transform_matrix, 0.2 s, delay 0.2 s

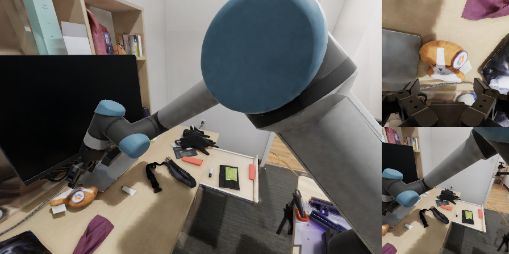R 796 258 121, 32 38 -87, -52 84 18, 85. Camera 265 376 542, 49 -74 -46, -82 -57 4
matrix: -0.795 -0.518 0.317 0.796 -0.394 0.837 0.380 0.258 -0.462 0.177 -0.869 0.121; gripper: 0.085

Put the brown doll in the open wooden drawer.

matrix: -0.785 -0.514 0.345 0.814 -0.379 0.840 0.389 0.278 -0.490 0.174 -0.854 0.078
